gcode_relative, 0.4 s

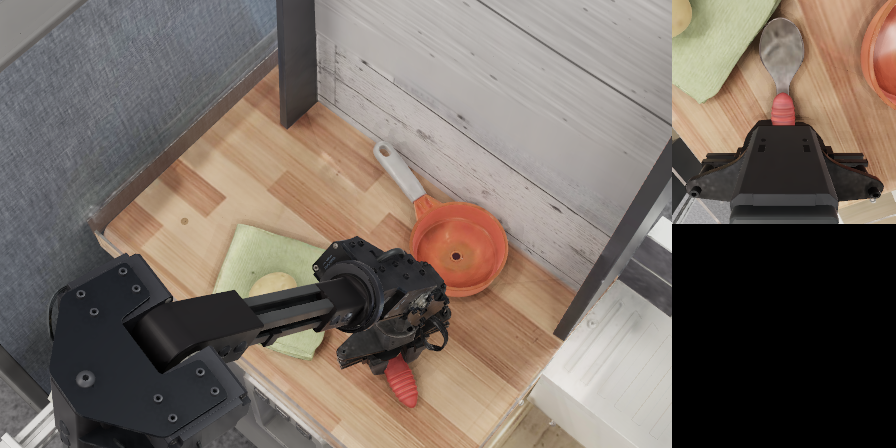R 272 -46 16, -1 1 -100, 90 -44 -1, 20. Camera 41 -188 837, 32 29 -90, 66 -75 0

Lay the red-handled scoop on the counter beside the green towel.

G91 G1 X-2.7 Y1.5 Z30.6 A0.2 B0.2 C0.0 S7.8
